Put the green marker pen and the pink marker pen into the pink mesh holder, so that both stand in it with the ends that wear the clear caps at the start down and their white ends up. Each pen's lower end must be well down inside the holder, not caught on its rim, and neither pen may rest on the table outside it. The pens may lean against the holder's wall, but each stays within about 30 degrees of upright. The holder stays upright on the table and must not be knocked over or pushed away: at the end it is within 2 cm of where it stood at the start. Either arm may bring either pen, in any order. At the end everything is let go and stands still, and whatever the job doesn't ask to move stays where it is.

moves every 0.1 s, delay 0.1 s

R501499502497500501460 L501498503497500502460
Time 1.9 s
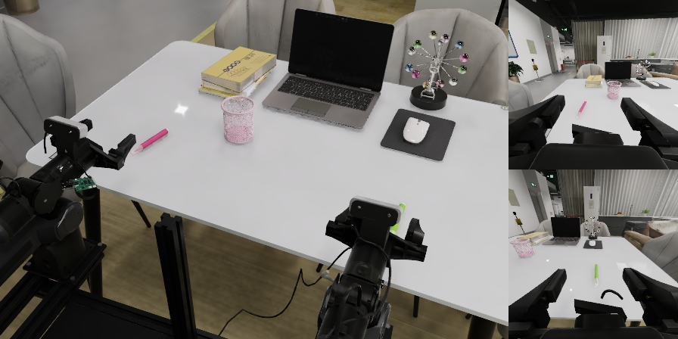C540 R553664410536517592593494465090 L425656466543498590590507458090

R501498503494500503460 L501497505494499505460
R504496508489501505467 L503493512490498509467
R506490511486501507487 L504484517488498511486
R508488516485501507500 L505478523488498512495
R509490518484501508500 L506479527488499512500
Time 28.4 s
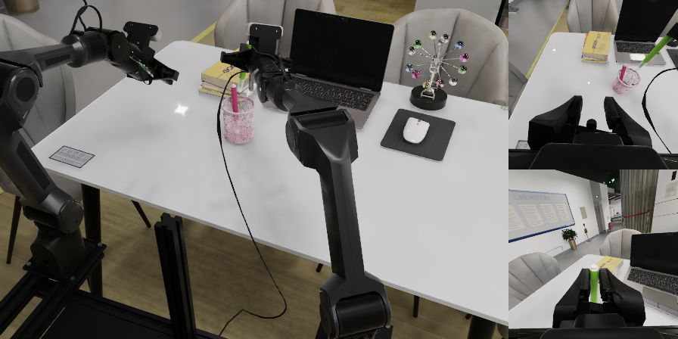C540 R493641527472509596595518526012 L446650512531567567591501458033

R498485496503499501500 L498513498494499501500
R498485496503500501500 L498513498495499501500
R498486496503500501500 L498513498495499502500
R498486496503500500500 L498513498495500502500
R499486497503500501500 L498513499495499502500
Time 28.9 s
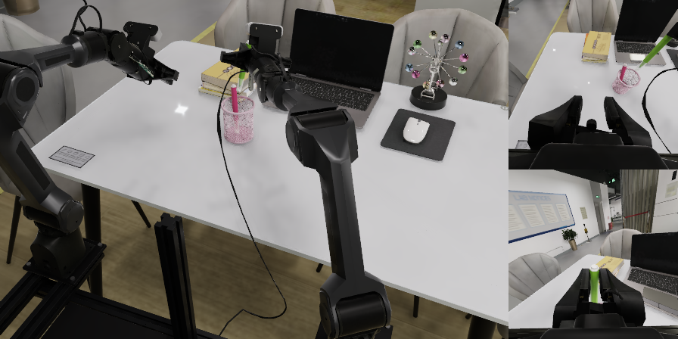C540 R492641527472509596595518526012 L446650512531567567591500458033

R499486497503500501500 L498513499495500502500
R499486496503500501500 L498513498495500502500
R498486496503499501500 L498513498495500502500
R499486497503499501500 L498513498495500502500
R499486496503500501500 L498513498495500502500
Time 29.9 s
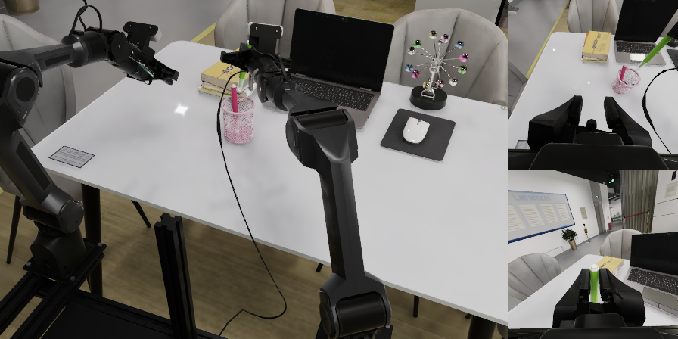C540 R492641527472509596595518526012 L446650512531567567591500458033

R499486496503499501500 L498512499495500502500
R498486496503499501500 L499512498495499502500
R498486496503500500500 L499512498495499501500
R498486496503500500500 L498511499496499501500
R498486496503500500500 L498511499496499502500
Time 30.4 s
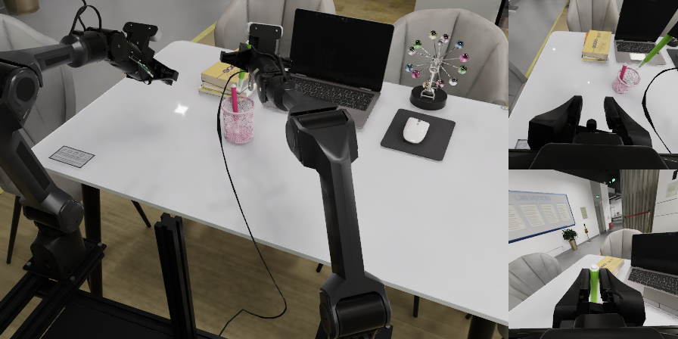C540 R492641527472509595595518527012 L445650512531567567591500458033

R499486497503500501500 L498511499496500502500
R499486497503500501500 L499511499496500502500
R499485497503500501500 L499511499496500502500
R499485496503499501500 L499511499496500502500
R499486496503499501500 L498511499496500502500
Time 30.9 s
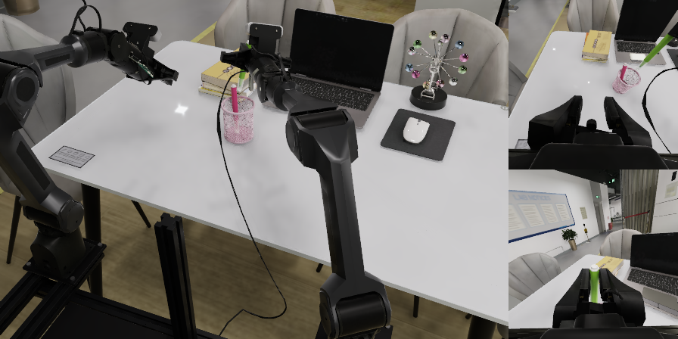C540 R492641527472509596595518526012 L445650512531567567591500458033

R498486496503500501500 L498511499496500502500
R498486496503500501500 L499511499496500502500
R498486496503500501500 L499511499496500502500
R499486497503500501500 L499511499496500502500
R499486497503500501500 L499511499496500502500
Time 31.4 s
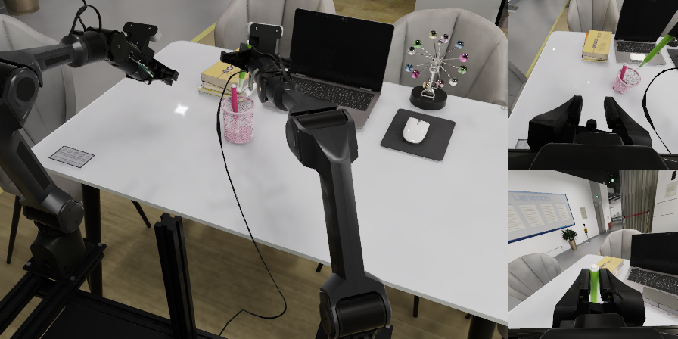C540 R492641527472509596595518526012 L445650512531567567591500458033

R499486496503499501500 L499511499496500502500
R498486496503499501500 L499510499496500501500
R498486496503500501500 L499507499497500501500
R498486496503500500500 L499504500
R499486496503500500500 L500502500
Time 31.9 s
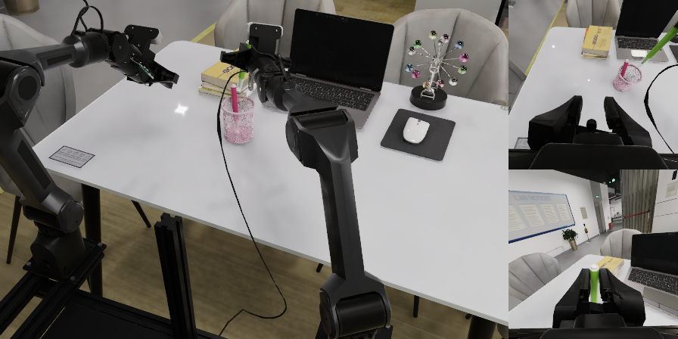C540 R492641527472509596595518526012 L445653512530570565591500458033

R499486497503500501500
R498486496503499501500
R499486496503499501500
R498486496503500501500
R498486496503500501500
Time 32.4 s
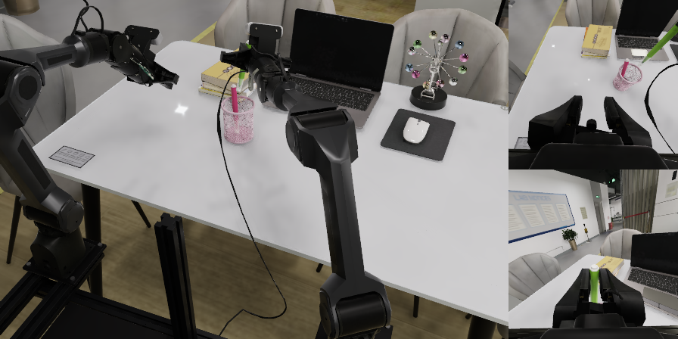C540 R492641527472509595595518527012 L445653512530570565591500458033

R498486496503500500500
R499485497503500501500
R499485497503499501500
R499485496503499501500
R498486496503499501500
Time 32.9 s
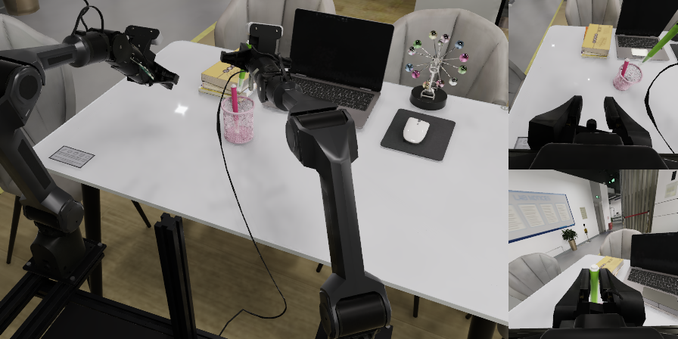C540 R492641527472509596595518526012 L445653512530570564591500458033

R498486496503500500500
R498485496503500500500
R498486496503500500500
R499486496503500501500
R499486497503500501500
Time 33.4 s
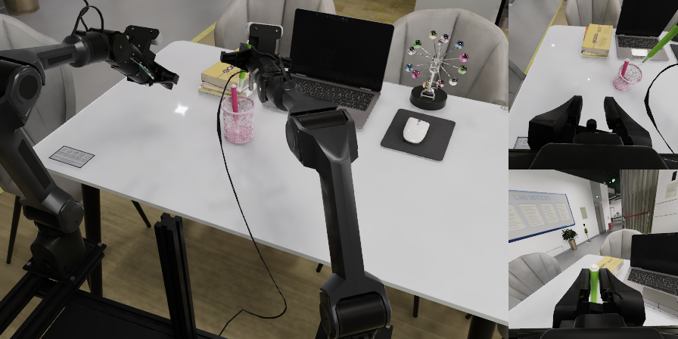C540 R492641527472509596595518526012 L445653512530570564591500458033

R499486497503499501500
R497498497503500499500
R495511497503500497500
R495525499501500496500
R495537502498500496500
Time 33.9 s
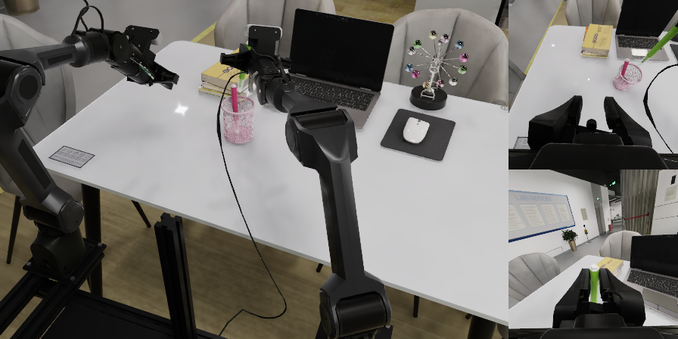C540 R492643527472507596595516527012 L445653512530570564591500458033

R495539503496500497500
R495537504497500497500
R496533504497500498500
R496524504
R496516504500500499500
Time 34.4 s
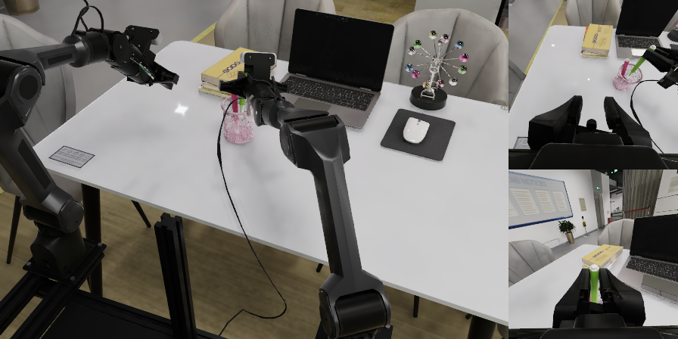C540 R491662529472516595596513526012 L445653512530570564591500458033

R497504503
R497496502502500500500
R497490501
R497488501503500501500
R497488500503500501522
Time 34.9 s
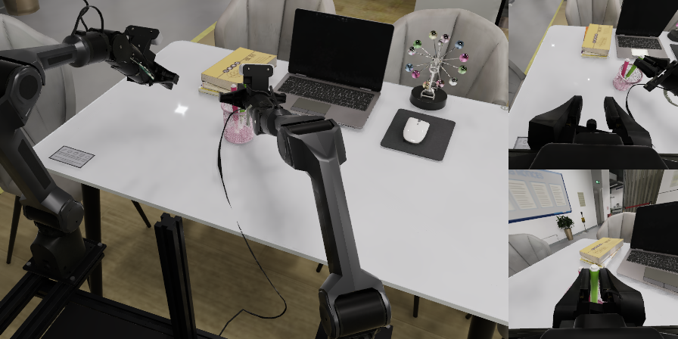C540 R490669530473519594596512525012 L445653512530570564591500458033

R498488499503500501522
R498487499503500501512
R498487499
R498487499
R498487499
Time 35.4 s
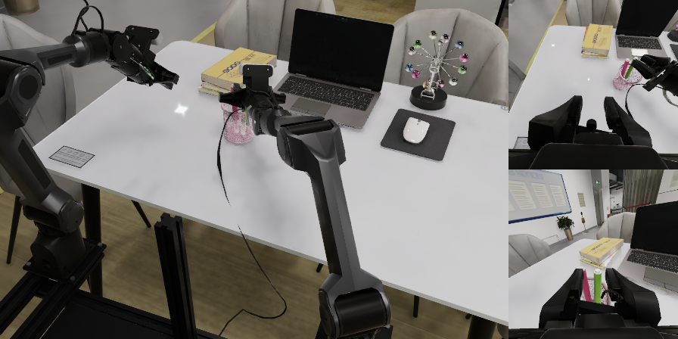C540 R490669531473519594596512525033 L445653512530570564591500458033

R499481495
R500476491
R503464481
R505452473503500501500
R507447468504500501500
R507450466503499501500
R505463471
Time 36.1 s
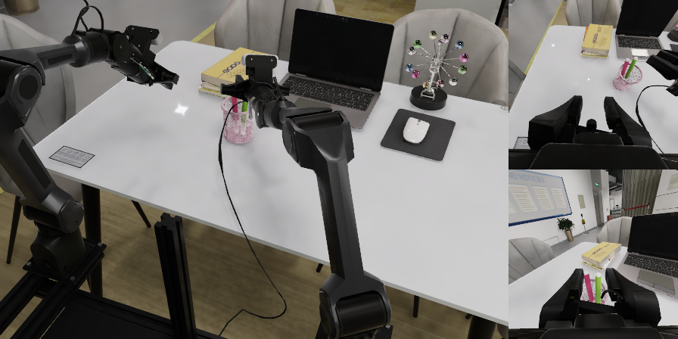C540 R492658523473518595596512525033 L445653512530570564591500458033

R503474477
R500485485
R499492491
R499495494
R498495495
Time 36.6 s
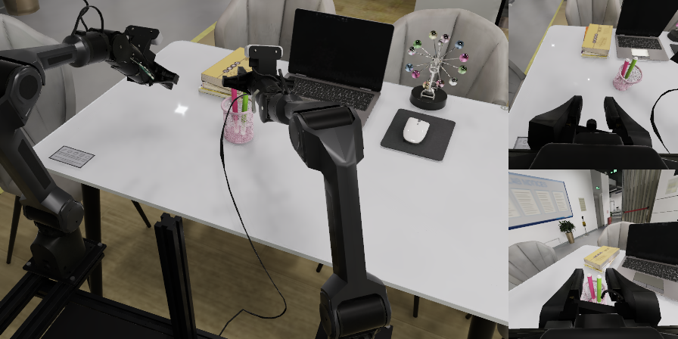C540 R494651517473516595596513525033 L445653512530570564591500458033

R498495495
R498494495
R498494495
R498494495
R498494495
R498494495
R498494495
R499494495
R499494495
R499495497
R498496497
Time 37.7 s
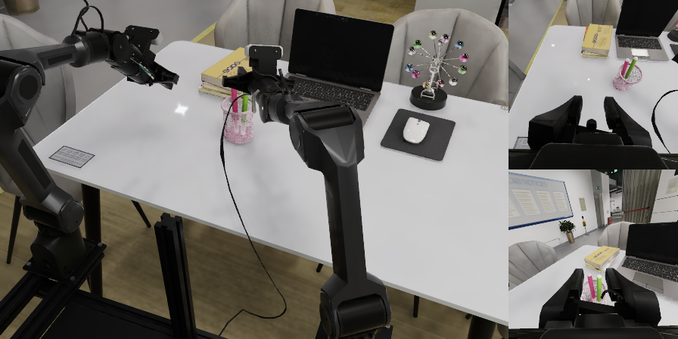C540 R494650517473516595596512526033 L445653512530570564591500458033

R498497497
R499497497
R499497498
R499497498
R499497497
